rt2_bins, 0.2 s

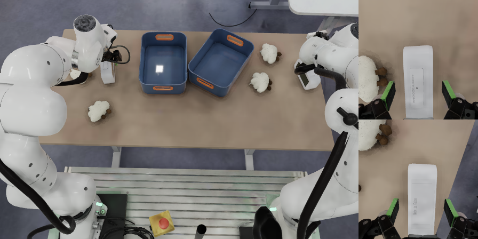R 576 -520 59, 25 6 -97, 25 -97 0, 80. L 583 358 56, 25 5 -97, 18 -98 -1, 80. Camera -193 26 1118, 44 1 -90, 3 -100 0

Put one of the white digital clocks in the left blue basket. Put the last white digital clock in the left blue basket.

0 128 127 125 128 128 128 135 128 128 125 128 128 128 136
